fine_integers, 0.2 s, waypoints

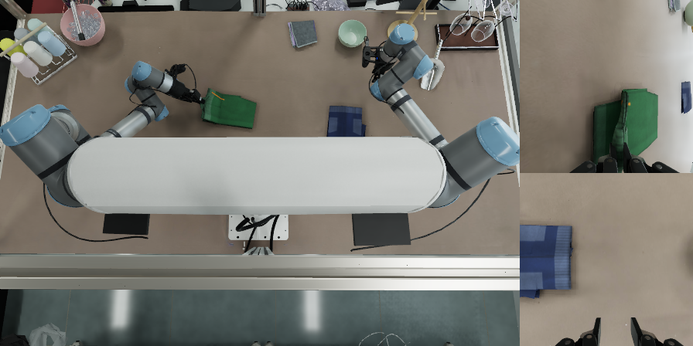R 573 -517 138, 0 0 -100, 100 -10 0, 42. L 488 262 63, -14 -69 -71, -13 -70 71, 12. Camera -143 -22 1530, 20 1 -98, 0 -100 -1
57323,-51661,13818,-23252,-21100,44,4165,48835,26151,6272,23493,-2220,-974,1177

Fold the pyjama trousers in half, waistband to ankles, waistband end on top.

57324,-51653,13825,-23260,-21093,53,4225,48810,26084,5932,23455,-2229,-950,0
